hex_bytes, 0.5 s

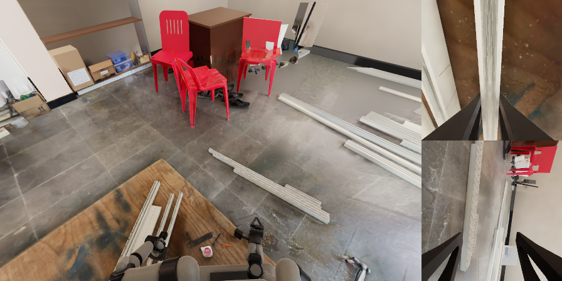R 220 1085 419, 20 31 93, 8 -95 30, 64. L -329 1293 311, -1 100 -2, 98 0 -17, 18. Camera 1340, -2 71 70, 100 3 0

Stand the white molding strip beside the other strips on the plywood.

80080080080080080047480D81284B800800800FFF
